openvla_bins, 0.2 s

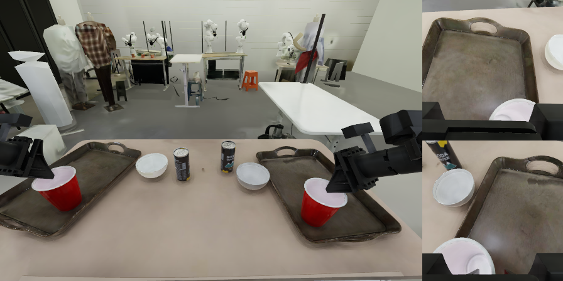R 337 131 495, -44 32 84, 86 -12 50, 34. L -480 103 522, 28 27 92, 95 2 -30, 35. Camera 475, 1 -85 -53

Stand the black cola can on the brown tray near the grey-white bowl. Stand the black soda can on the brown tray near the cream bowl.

128 120 124 129 128 128 116 127 119 123 128 127 128 120
